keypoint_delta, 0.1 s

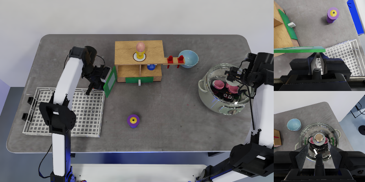R 456 676 415, 19 83 53, 94 0 -34, 63. L -162 787 420, 32 94 -11, -35 0 -94, 10. Camera 915, 1 89 46, 100 -1 0

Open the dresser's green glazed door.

R500500500496500501504500498 L499501501486503483503502523
